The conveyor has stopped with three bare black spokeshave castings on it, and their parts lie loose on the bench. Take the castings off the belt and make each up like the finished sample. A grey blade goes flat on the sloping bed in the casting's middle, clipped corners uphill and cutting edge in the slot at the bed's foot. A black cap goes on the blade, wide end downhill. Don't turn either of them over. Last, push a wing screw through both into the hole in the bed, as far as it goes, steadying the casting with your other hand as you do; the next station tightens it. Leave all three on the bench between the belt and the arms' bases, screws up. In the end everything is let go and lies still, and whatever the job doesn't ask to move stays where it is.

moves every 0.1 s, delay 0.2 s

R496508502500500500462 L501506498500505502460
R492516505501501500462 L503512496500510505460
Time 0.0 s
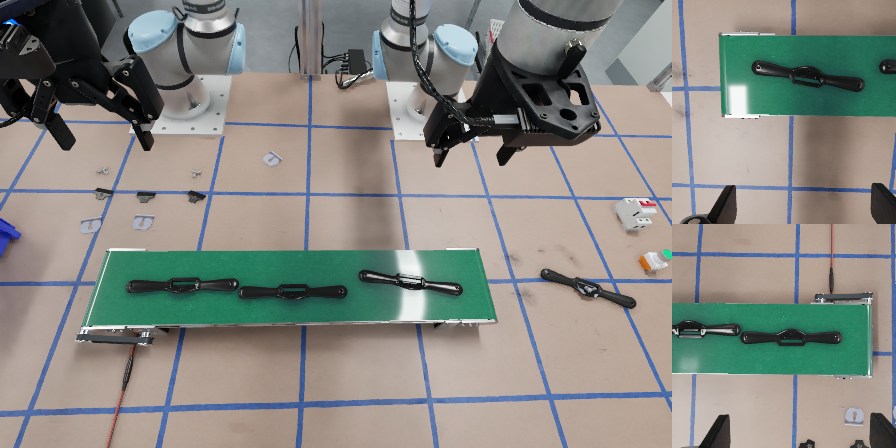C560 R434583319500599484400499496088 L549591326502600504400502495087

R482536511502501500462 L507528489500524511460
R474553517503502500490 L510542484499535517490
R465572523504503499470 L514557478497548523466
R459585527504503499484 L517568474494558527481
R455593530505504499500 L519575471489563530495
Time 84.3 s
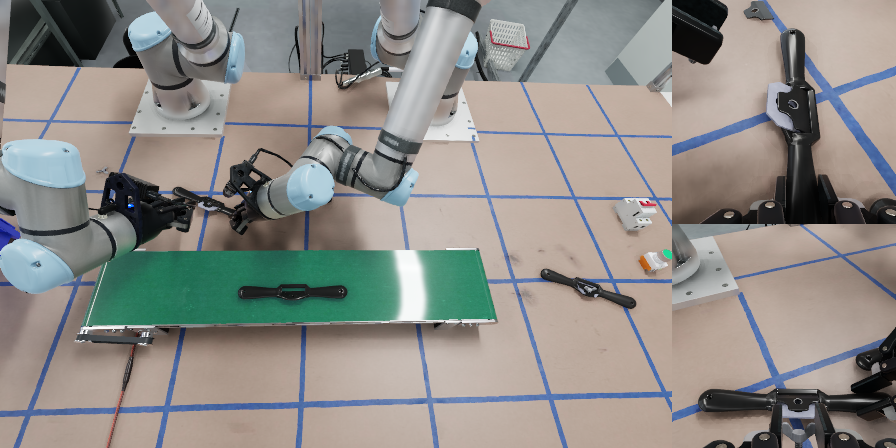C560 R426657350527562573593501464024 L447676355438574526538499593024

hold
hold
hold
hold
R503504507
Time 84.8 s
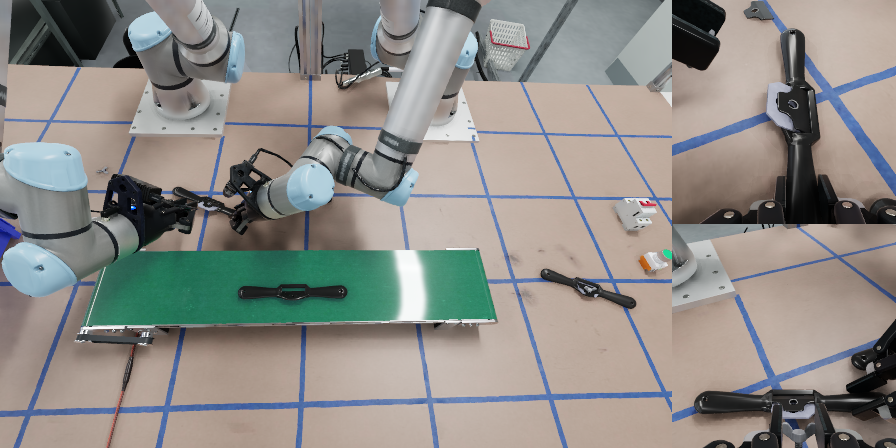C560 R427657350527562574593502464024 L447676355438574526538499593024

R505507515
R510515528501501501490
R514520539
R515524541500502501490
R515526540
R512523533
R510521526
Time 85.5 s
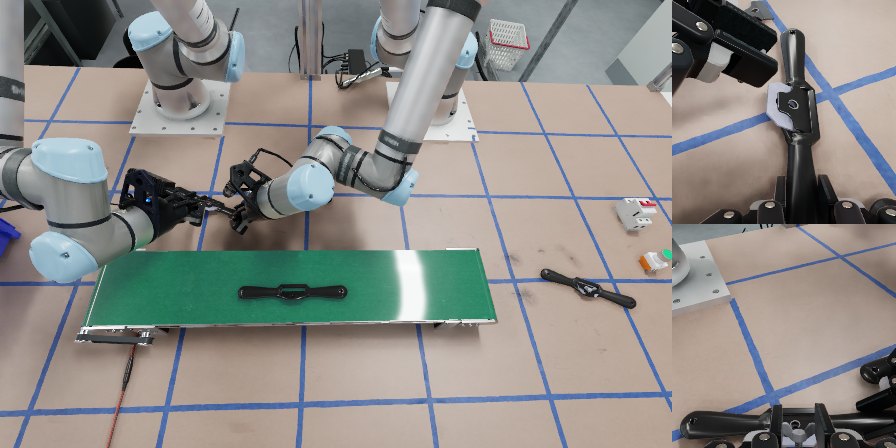C560 R430662358528561574593503463024 L447676355438574526538499593024

R507514518
R504509511
R502506505
R500505501
R499505499
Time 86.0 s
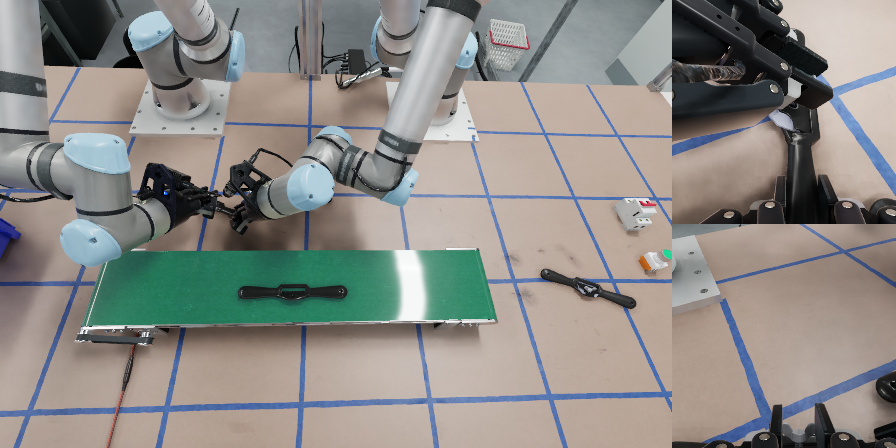C560 R433668365528561574592503462024 L447676355438574526538499593024

R499505498
R499504498
R499503498
R499501498
R499500497
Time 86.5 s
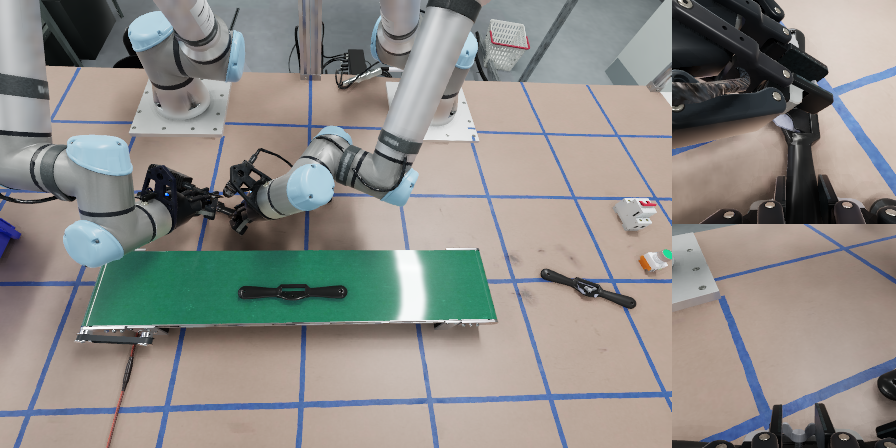C560 R433669365528561574592503462024 L447676355438574526538499593024

R498499497
R498498497
R498499498
R499499499
R499500498
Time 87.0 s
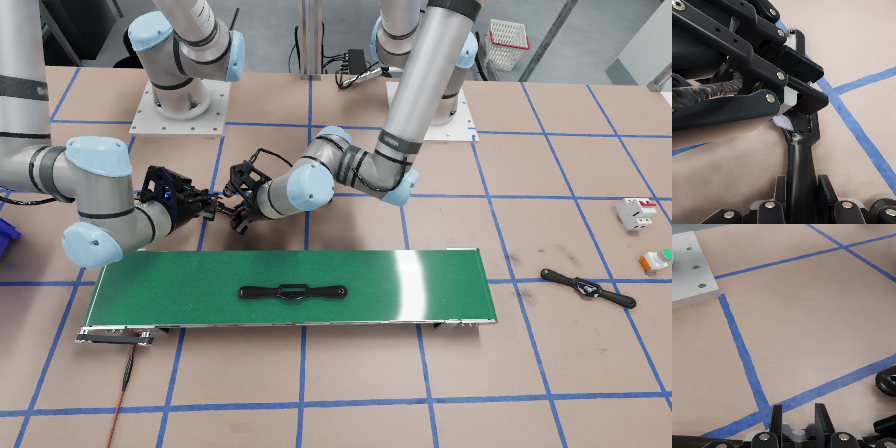C560 R433669364528562574592503462024 L447676355438574526538499593024

R498502498
R498503497
R498503497
R498503497
R498503497
R498502499
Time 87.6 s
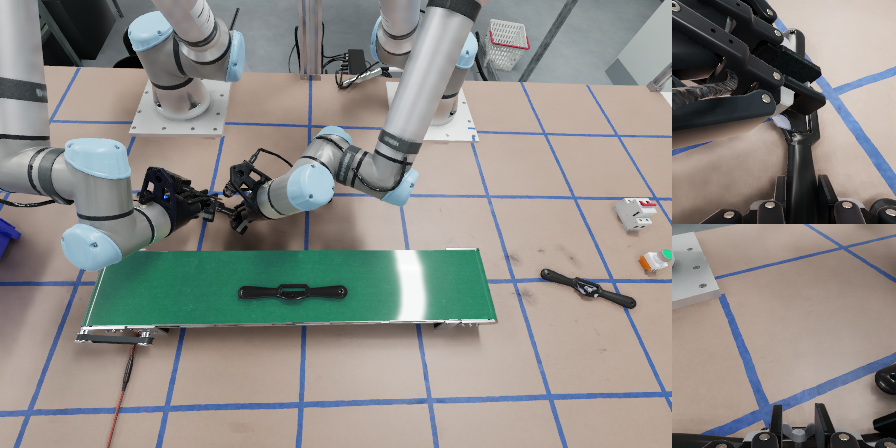C560 R432669364528561574592503462024 L447676355438574526538499593024

R499501499
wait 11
R499501498
R498501498
R498502498
R498502497
R498502497
R499501498
R499501498
hold
hold
hold
hold
hold
hold
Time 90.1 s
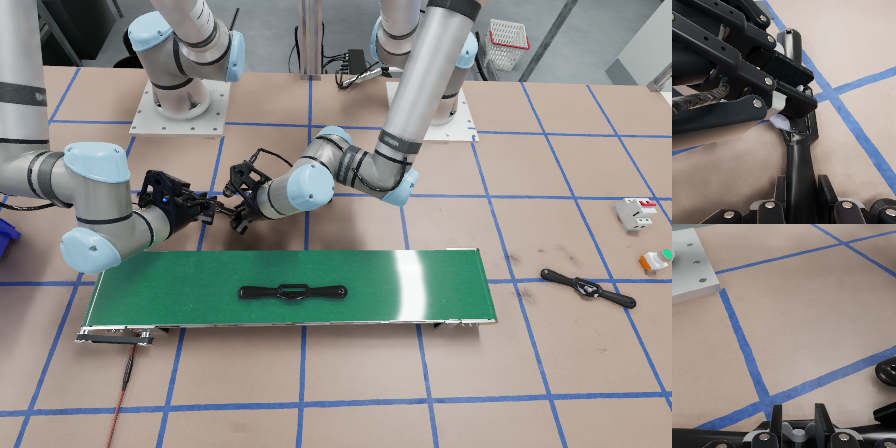C560 R432670363528562574592503462024 L447676355438574526538499593024

hold
hold
R500501500
R500502499
R500502499
R500503499
R500503499
R500502499
hold
hold
hold
hold
hold
hold
hold
R500502500
R500502499
R500502499
R500502499
R500502499
R500502499
R500502499
R500502499
R500502499
R500502499
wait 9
R500501500500500500526 L500500500500500500521
R500500500500500500526 L500500500500500500521
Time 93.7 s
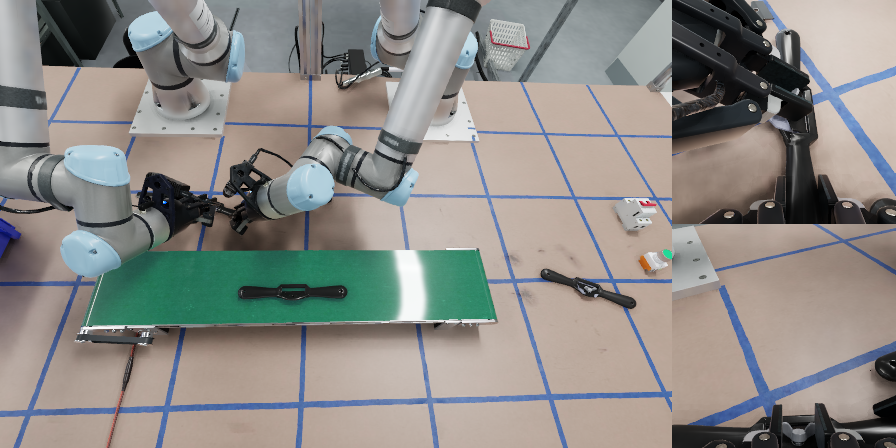C560 R432671362528561574592503462024 L447676355438574526538499593024

R500500500500500500526 L500500500500500500521
R500500500500500500526 L500500500500500500521
R498494494500500500525 L502493499500500500521
R495489489500500500511 L504485497500500500507
R485485484492490490500 L511470491499499500500
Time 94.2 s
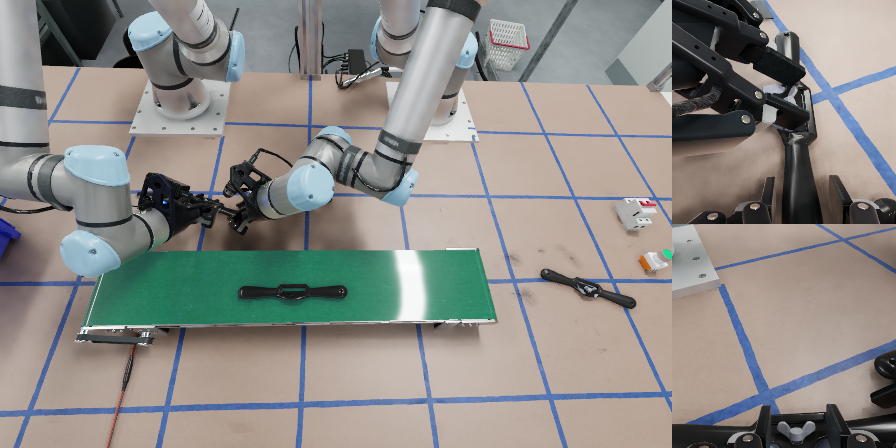C560 R432671362528562573592503462039 L447676355438574526538499593039

R475484480485480480500 L518457485
R464487481476466469500 L532447470498495500500
R457490483469456461500 L545441458498492500500
R453494485465447457500 L557442445498488500500
R451496488463441455500 L565445437498486499500
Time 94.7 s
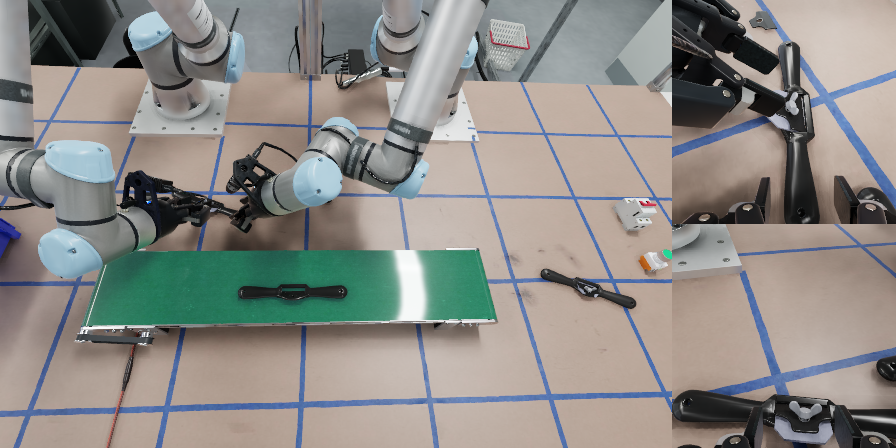C560 R426668357527565571596487476050 L451668352438575525537498593045

R450498489463437456500 L572456431499485499500
R449499489463434457500 L576467427499484499500
R448499489464430460500 L579477424499483500500
R448500489464428462500 L581484423499483500500
R447500489465424464500 L581487423499483501500
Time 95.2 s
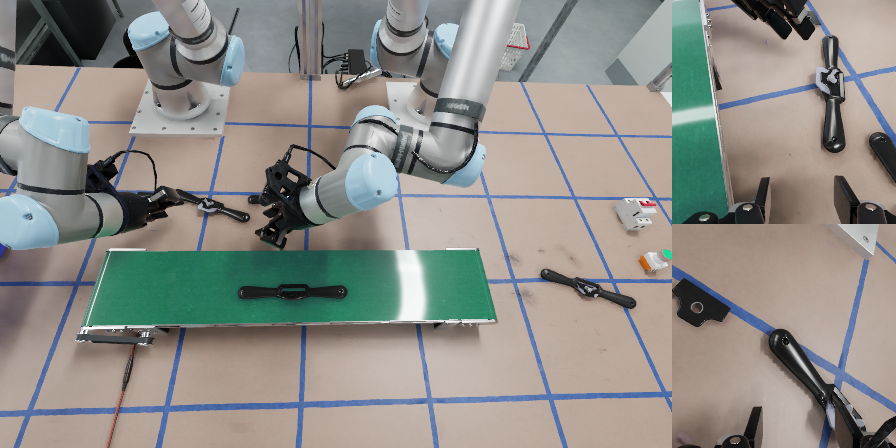C560 R412667353522579558575449541050 L470655334436575516523499597045

R446500489465421466500 L580489424499483501500
R445500489466417469500 L573490431499485501500
R444501489466414471500 L565492438499487501500
R442502489467411474500 L551492452499490501500
R441502488467408477500 L539493463499492501500
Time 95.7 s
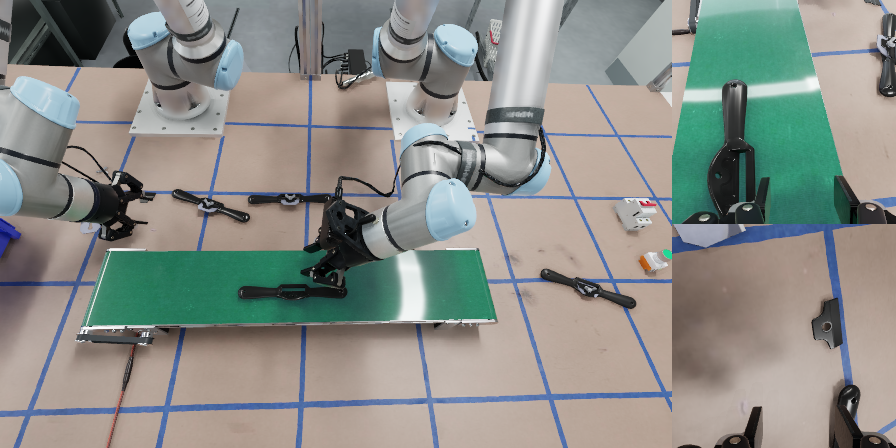C560 R400667350517588544518454587050 L491652314434575506507499600045

R440503488468404480500 L525494475499495501500
R438504487469400483500 L515496484499497501500
R438505487470398487500 L508496491
R437505487471395490500 L504497494
R439505488473399494500 L502497496
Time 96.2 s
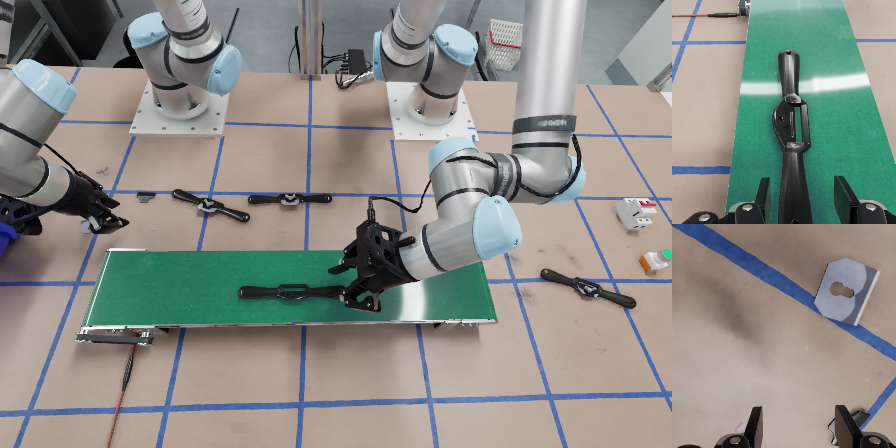C560 R385667346510596526439485578050 L505650302433575499498499600045

R441505488475402497500 L501497497
R450505490479415499500 L500497498
R458504492482428501500 L500498499
R468503494487446502500
R479502497491463502500
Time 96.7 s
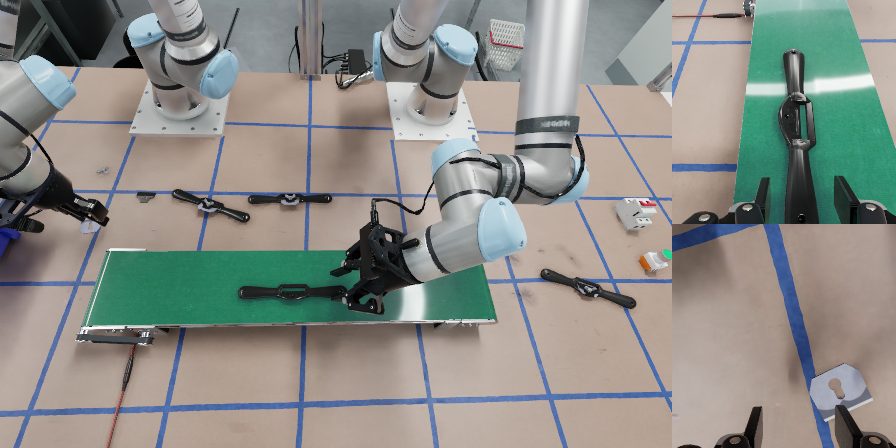C560 R372669343504600509401502516050 L505650301433574499498499600045

R488501499495479502500
R495500500498490501500
R498500500499495500500
hold
hold
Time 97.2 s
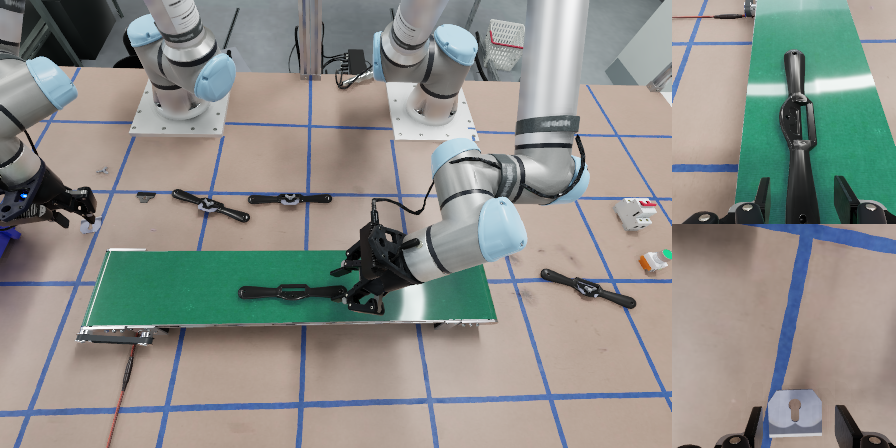C560 R365669342500600500403500478050 L505650301433574499498500600045

hold
hold
hold
R501506501 L497506501500500500485
R502513501 L494511501500499500485
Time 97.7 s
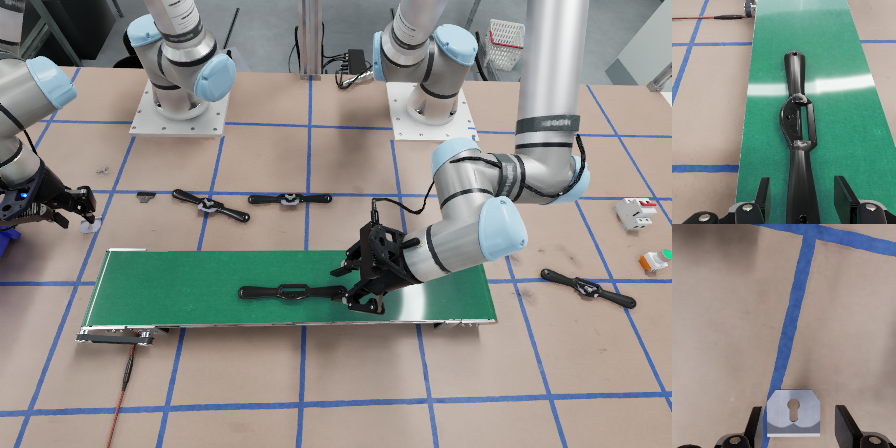C560 R365669342500600500403500475050 L505650301433574498498500600045

R502519501 L492518501500499500485
R502524500 L491524501
R501522500 L493524501501500500491
R501520500 L494522501
R501515500 L496516500
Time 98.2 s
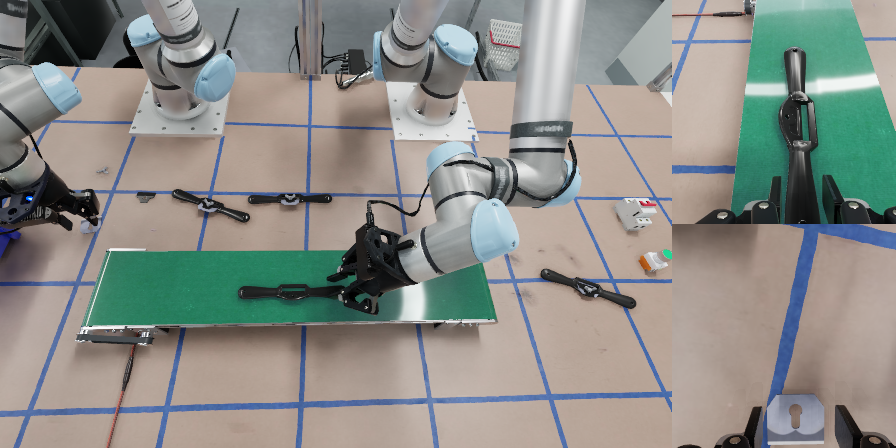C560 R365673342500600500403500476050 L504653301433574498497500600030

R501511500 L498511500
R501507500 L499506500
R501504500 L499504500
R501503500 L499503500
L500502500
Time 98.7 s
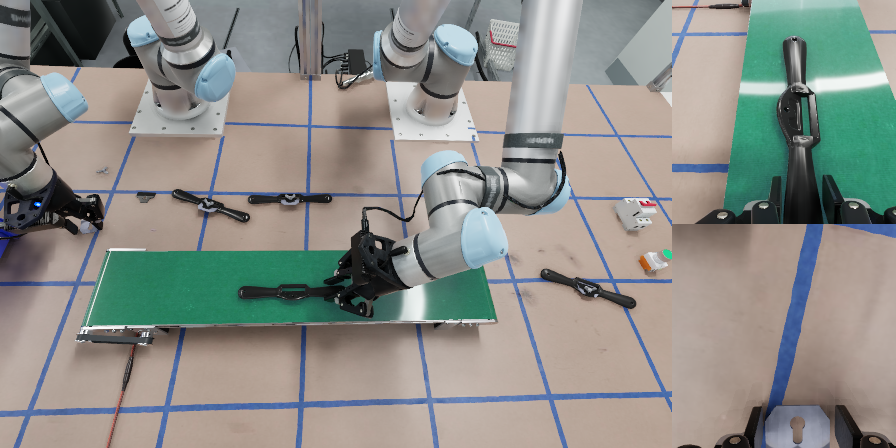C560 R365677342500600500403500476050 L503657301433574498497500600030

hold
hold
hold
hold
hold
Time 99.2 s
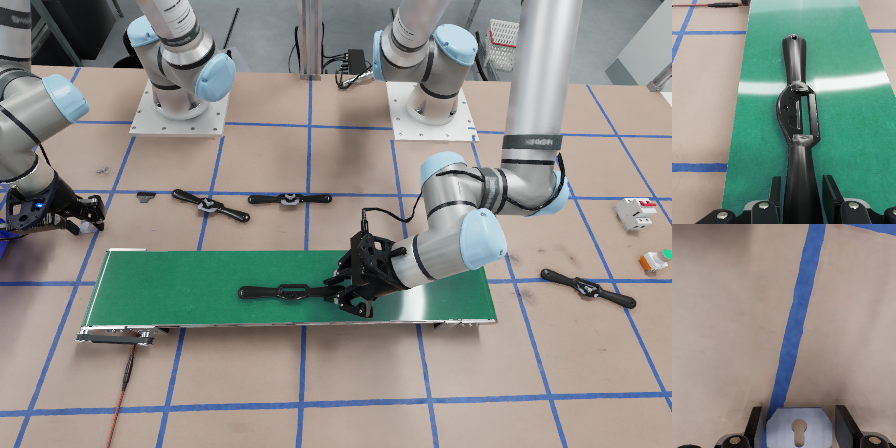C560 R365678342500600500403500476050 L503657301433574499497499600030

hold
R499496500
R499492500
R499492500
R499493499
R499497499
R499502499
R499503499
R499504499
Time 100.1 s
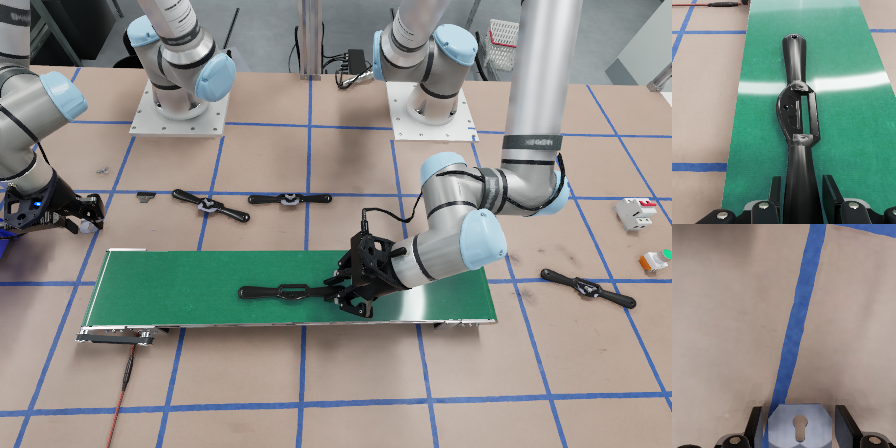C560 R366676342501600500403501476050 L503658301433574499497499600030

R499504500
R500503500
hold
hold
hold
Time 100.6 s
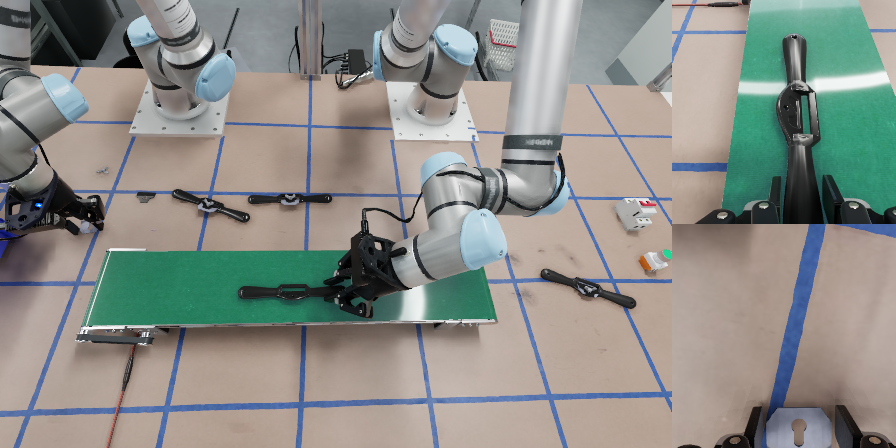C560 R365677342500600500403500476050 L503658301433574499497499600030

hold
R500500500500500500486 L500500500500500500469
R500500500500500500486 L500501500500500500469
R500500500500500500486 L500501500500500500469
hold
R500500500500500500492 L500501500500500500475
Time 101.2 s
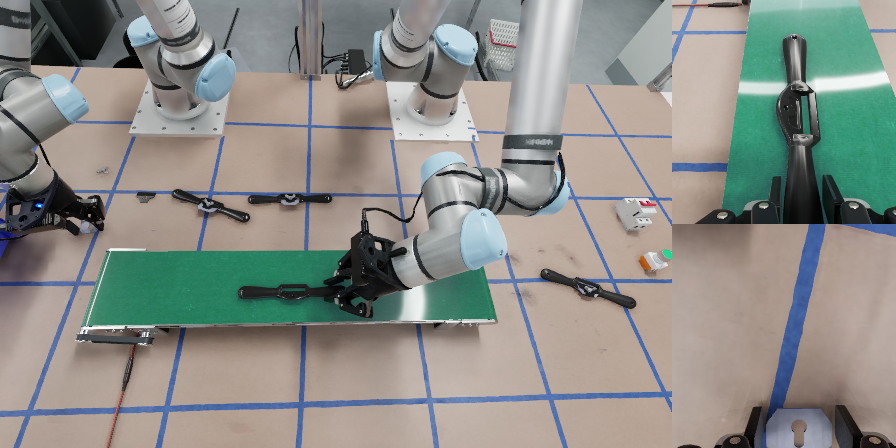C560 R365678342500600500403500476047 L503657301433574499497499600027

R500500500500500500493 L500501500500500500475
R500500500500500500493 L500501500500500500475
R501492501500500500460 L499492502
R502484501 L499484504
R519478509496502501490 L493480527500502500490
R536473517493504501490 L486478550500503500490
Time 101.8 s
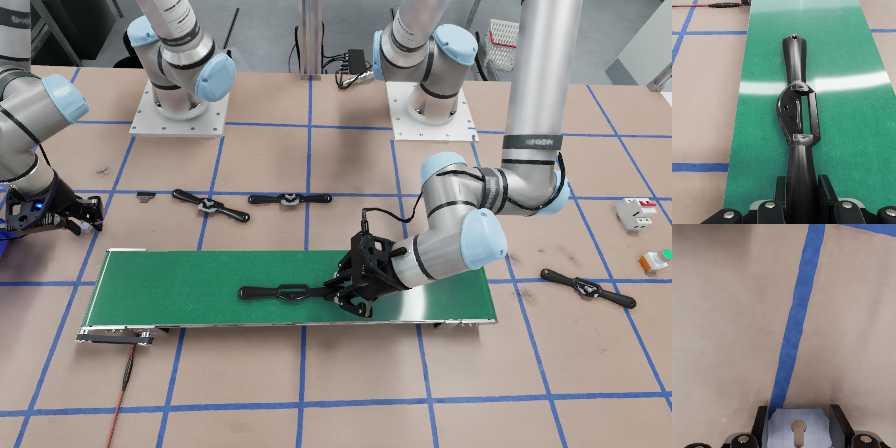C560 R365677342500600500403500476043 L503657301433574498497500600024

R556475527489507502490 L479484575500505500490
R571478534486509502490 L474491594500506500490
R580482537484510502490 L472501604500507500490
R585484538483510501490 L471510610500507499490
R588487536483511501490 L470519612500508499490
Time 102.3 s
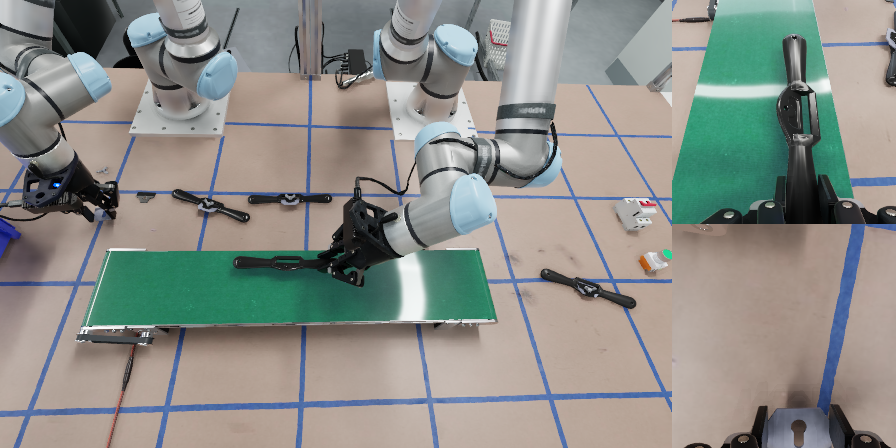C560 R375671347499600494402498480043 L499652314433574500500499600024

R589489534483511501490 L470525612500507500490
R590491531483511500490 L470529612500507500490
R590492530482510500490 L471531612500507500490
R589492533482510500490 L471530612500507500490
R589493536482510499490 L471529613500508500490
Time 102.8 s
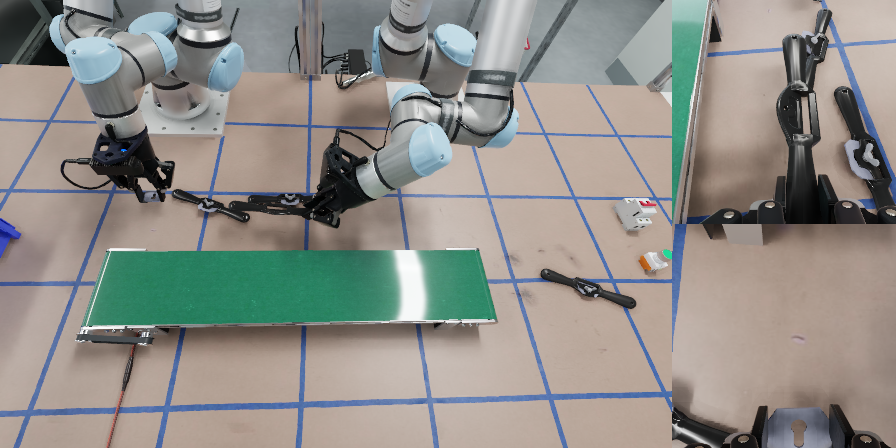C560 R401667357496597478401494492043 L490657346434575505508500600024

R589492545482510499490 L473528606500507500490
R589492553482510498490 L475528598500507500490
R587492562482510498490 L481529574500505500490
R584492569482509497490 L487532552500503500490
R579492574483509497490 L493528531
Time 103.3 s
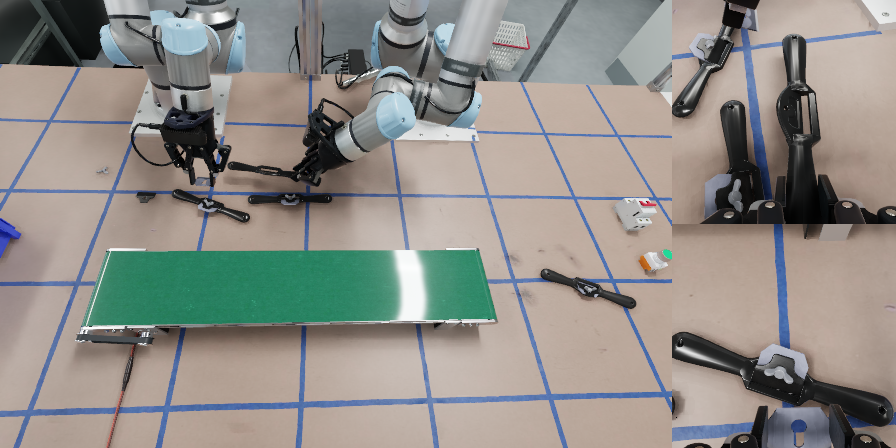C560 R428665368492592461400493504043 L481666379434575510515500599024

R575492577483508497490 L496522517
R567492572485507497490 L498515509
R559493567486506497490 L499509505
R546494553489504498490 L500505503
R534495541492503498490 L500502502
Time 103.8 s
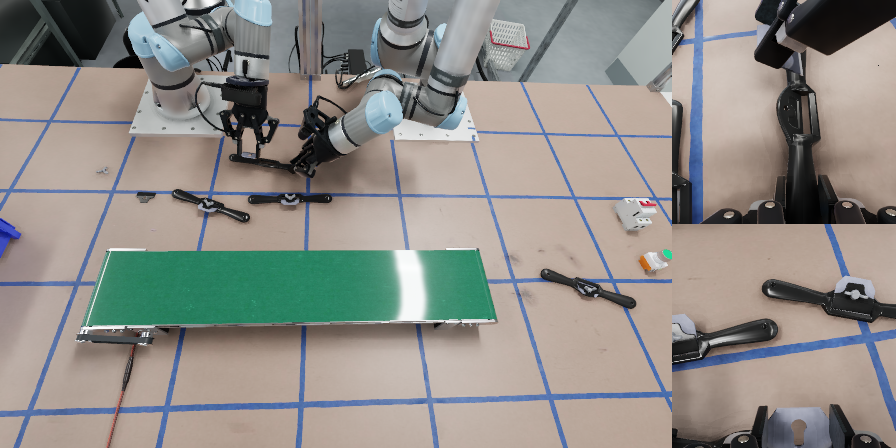C560 R454663391489584446401497515043 L478674391434574512518500598024

R522496526495502499490
R513498515497501499490
R507499508
R504499504
R502499502
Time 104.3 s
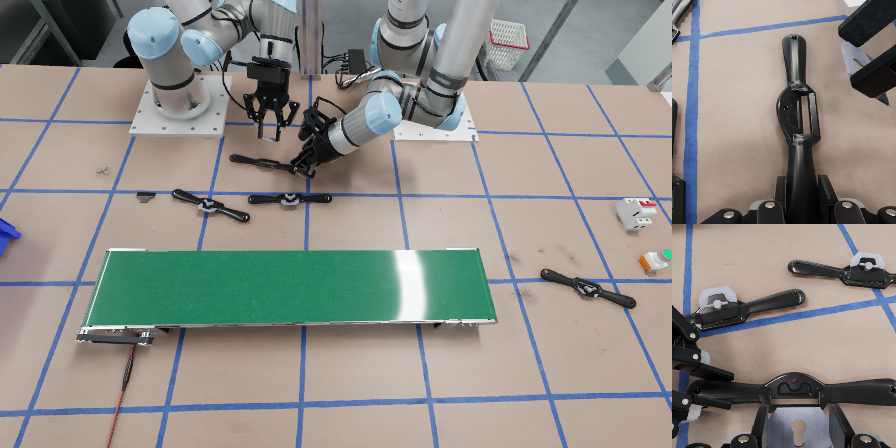C560 R463662403489579440402500518043 L478675392434575512518500598024

hold
hold
hold
hold
R500501496500499499490
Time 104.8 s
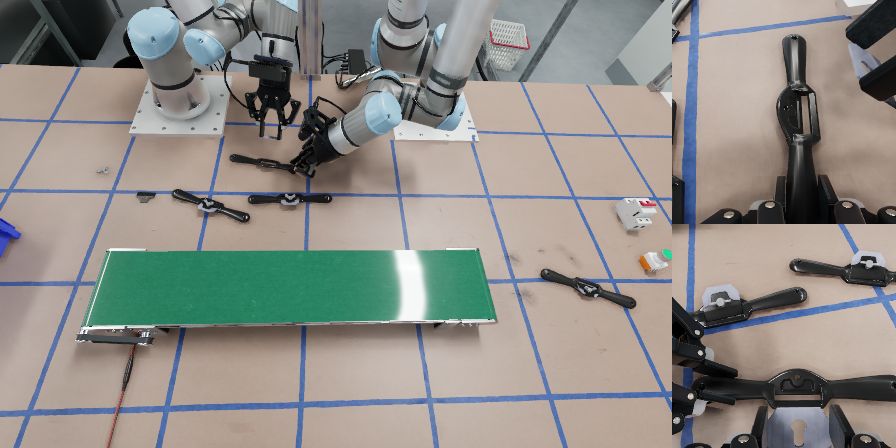C560 R464662404489579440402500518043 L478675392434575512518500598024

R499503493
R497507487499497497490
R495511482499496495490
R494514478499495494490
R493515476499494493490
R493516475499494493490
R493516474499494493490
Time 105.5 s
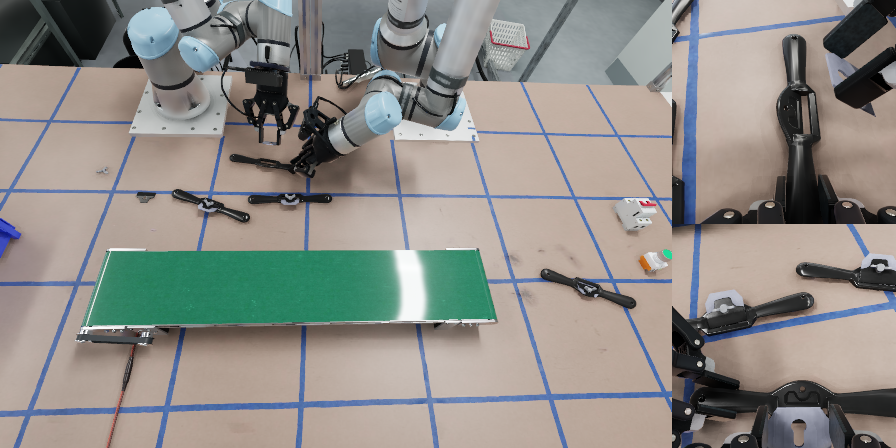C560 R464664400494579439401504515043 L478675392434575512518500598024

R494517478499496494490
R494518481499497496490
R495514487
R496511491500500500490
R496508495500501502490
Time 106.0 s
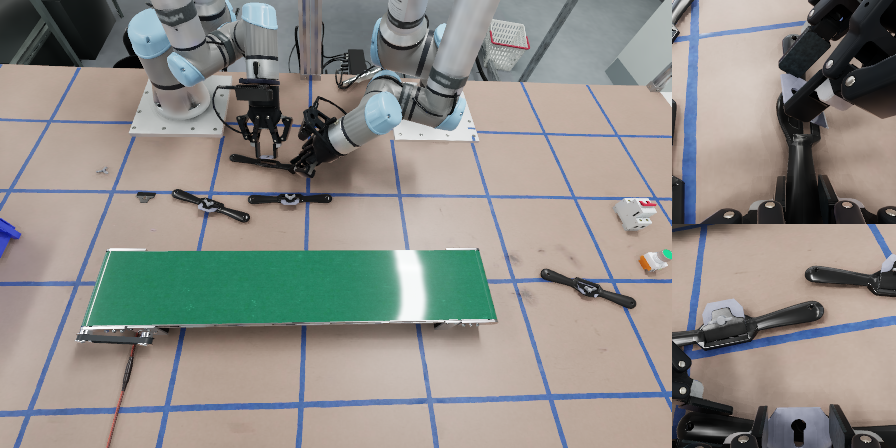C560 R462668392502578438401511510043 L478675392434575512518500598024

R496505497501503504490
R497504498501505506490
R497504498502506508490
R498504497502507508490
R499505496502506508490
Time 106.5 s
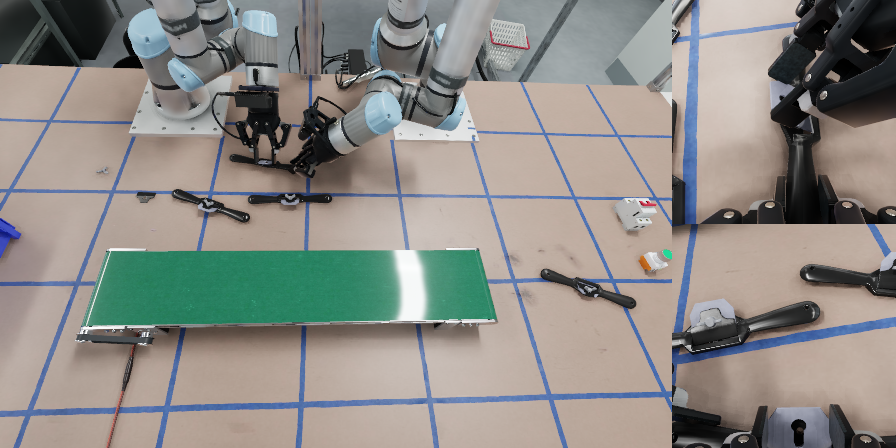C560 R461671391500578438401509511043 L478675392434575512518500598024

R500504497501505506490
R500503498500503504490
R500502499
hold
hold
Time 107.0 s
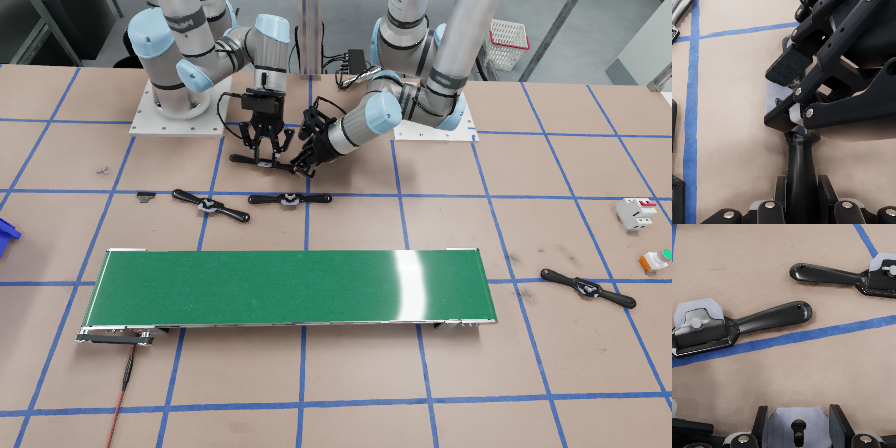C560 R461672390490579439402501517043 L478675392434575512518500598024

hold
hold
hold
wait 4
R500500500500500500514
R500500500500500500512
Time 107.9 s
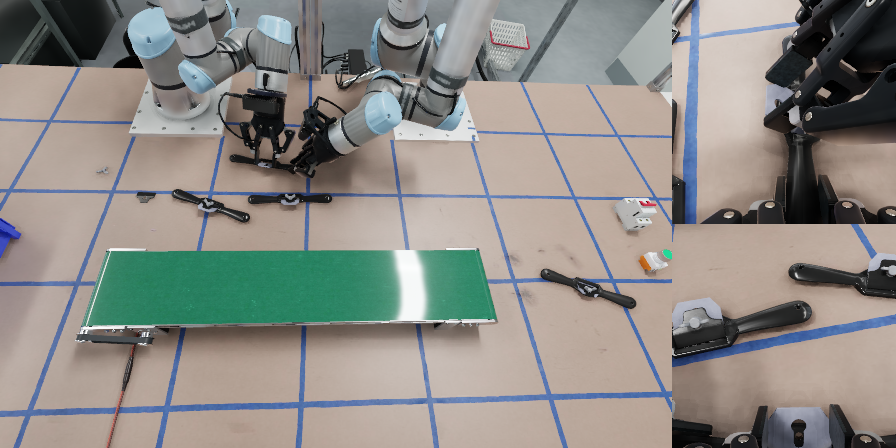C560 R461672390489579439402500518043 L478675392434575512518500598024

R500500500500500500512
R500500500500500500512
R501493504500500500512
R501486508
R484478503506499500500
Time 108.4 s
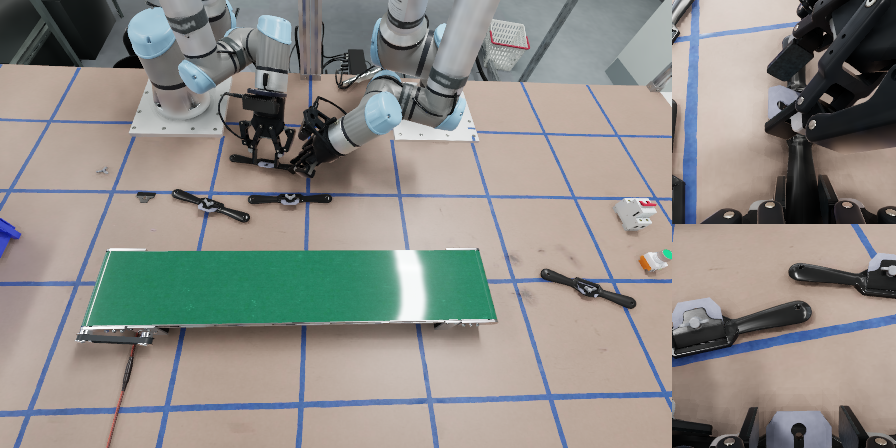C560 R461672390489579439402500518055 L478675392434575512518500598024

R468471496511498500500
R443474481518496499500
R424479469523495499500
R411489459525494498500
R404497453526494497500
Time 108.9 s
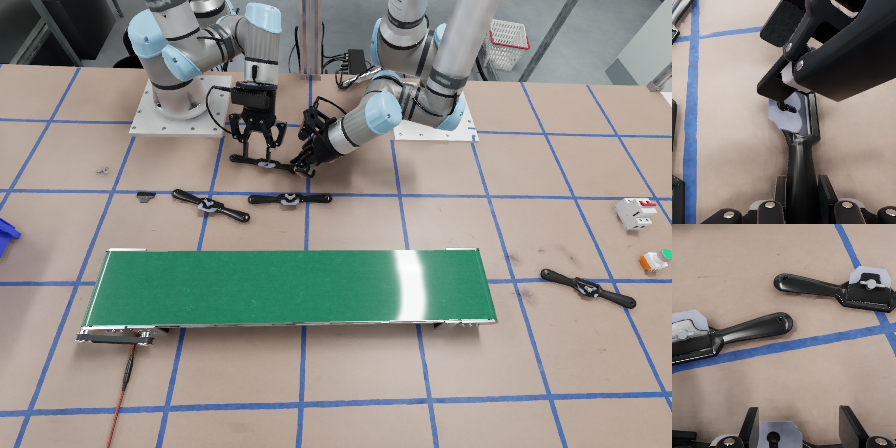C560 R454666389490583446401499517055 L478675392434575512518500598024

R399503452525493497500
R397507452525493496500
R394508457525493496500
R392509461526493495500
R399509470524494495500
